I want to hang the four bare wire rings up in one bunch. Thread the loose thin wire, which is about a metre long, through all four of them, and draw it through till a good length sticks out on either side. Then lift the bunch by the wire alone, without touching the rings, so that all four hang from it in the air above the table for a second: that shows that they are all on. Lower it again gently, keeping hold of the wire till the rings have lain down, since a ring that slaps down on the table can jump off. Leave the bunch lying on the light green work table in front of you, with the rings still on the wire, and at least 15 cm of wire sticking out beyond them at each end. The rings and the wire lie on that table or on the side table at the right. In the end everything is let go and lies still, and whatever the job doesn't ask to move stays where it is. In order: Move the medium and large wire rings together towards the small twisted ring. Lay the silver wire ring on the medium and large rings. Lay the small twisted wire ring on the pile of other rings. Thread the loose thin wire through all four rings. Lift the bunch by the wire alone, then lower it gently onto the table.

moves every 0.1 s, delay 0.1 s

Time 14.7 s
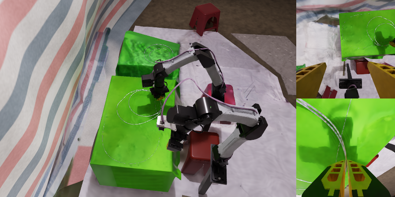C552 R517790472503600500593497536004 L521724371456589509515497599094

R509500529499498502497
R508500531500498503497
R510502532500497503497
R514503537500497502497
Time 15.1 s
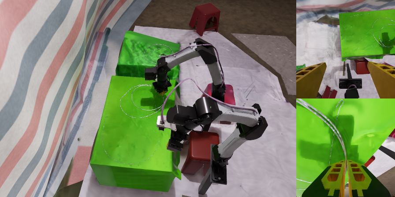C552 R522791483503600499593497537004 L521724371456589509515497599094

R513506539
R510508535500498502497
R508510527500497502497
R505509518500497502497
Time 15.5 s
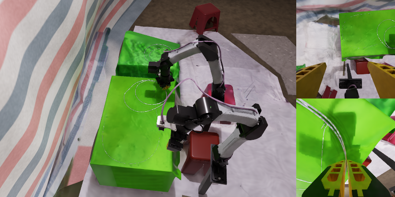C552 R527793495504600499593497536004 L521724371456589509515497599094

R503508514500497503497
R502508511500498503497
R502508510
R501507509
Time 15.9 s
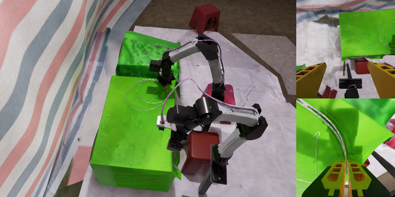C552 R529796499503600499593498538004 L521724371456589509515497599094

R501507508
R501506505
R502507505
R502508504
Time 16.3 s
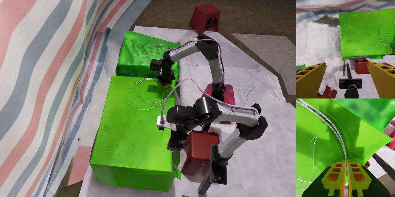C552 R529797501502600499592499538004 L521724371456589509515497599094

R502509505
R502508503
R501507502
R502506501
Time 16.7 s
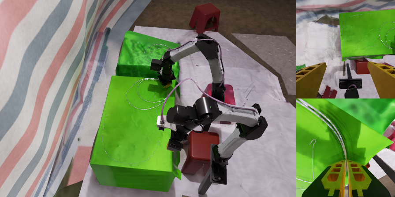C552 R529798502501600499592500538004 L521724371456589509515497599094

R502506500
R503506500
R503506500
R503505500
